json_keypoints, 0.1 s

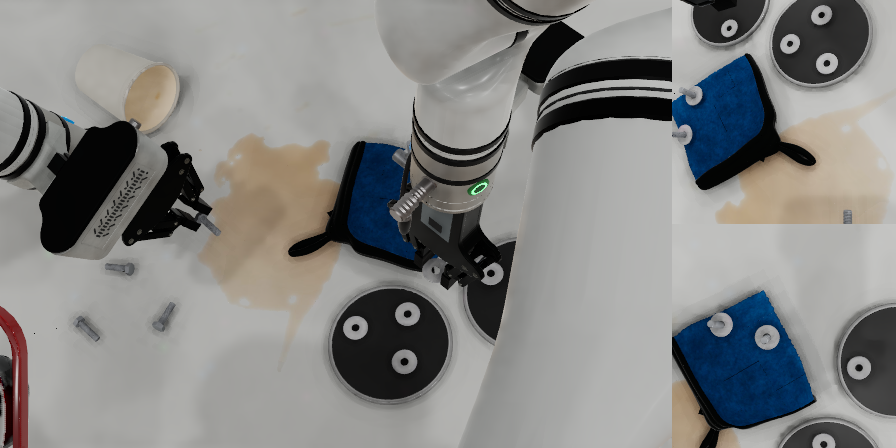R 321 -164 94, -2 13 -99, -66 -75 -9, 20. L 388 49 68, 15 -34 -93, -71 62 -34, 10. Camera -16 -213 871, 43 15 -89, 3 -99 -15
{"right": {"points": [323.5, -179.2, 213.4, 334.3, -148.6, 96.2, 308.1, -178.5, 92.8]}, "left": {"points": [370.2, 90.2, 179.5, 377.0, 58.7, 62.9, 398.4, 40.1, 73.1]}}

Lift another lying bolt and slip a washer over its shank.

{"right": {"points": [332.4, -165.2, 236.1, 341.3, -133.2, 119.6, 318.5, -157.6, 116.0]}, "left": {"points": [356.8, 87.9, 188.3, 368.4, 42.2, 77.5, 383.0, 31.1, 85.4]}}
